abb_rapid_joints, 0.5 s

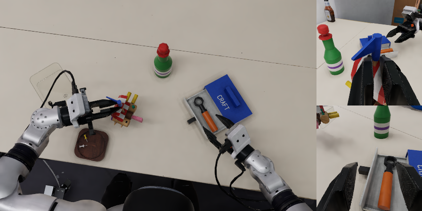R joints -22 -79 51 -13 63 -20 16, 287 -117 88, 62 74 -25, 76 -65 -2, 47. L joints -32 90 -52 -4 -82 -25 -52, 278 139 183, 38 -92 -13, -93 -38 -1, 9. Camera 88 7 970, 25 3 -97, 14 -99 0
T_ROB_R: MoveAbsJ [-21.5,-78.7,50.9,-13.3,62.9,-20.0,15.6], vmax, fine, tool0;
T_ROB_R: g_MoveTo 47.0;
T_ROB_L: MoveAbsJ [-32.5,90.0,-51.6,-3.9,-82.3,-25.5,-52.4], vmax, fine, tool0;
T_ROB_L: g_MoveTo 9.2;

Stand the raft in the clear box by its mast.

T_ROB_R: MoveAbsJ [-29.6,-82.9,49.2,-3.5,71.0,-7.4,23.0], vmax, fine, tool0;
T_ROB_R: g_MoveTo 38.1;
T_ROB_L: MoveAbsJ [-24.7,100.1,-51.3,-1.3,-94.7,-32.5,-54.0], vmax, fine, tool0;
T_ROB_L: g_MoveTo 0.0;
